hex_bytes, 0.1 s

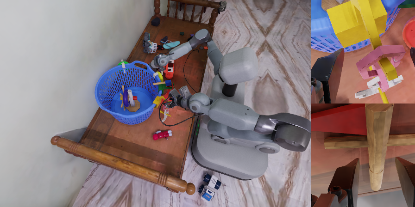R -119 1160 1085, -63 70 33, -54 -9 -84, 32. L 73 868 530, -47 74 48, 76 6 65, 56. Camera 1180, 0 86 51, 100 0 0

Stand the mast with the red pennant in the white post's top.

800804825800800800AF98008008008008008006F4
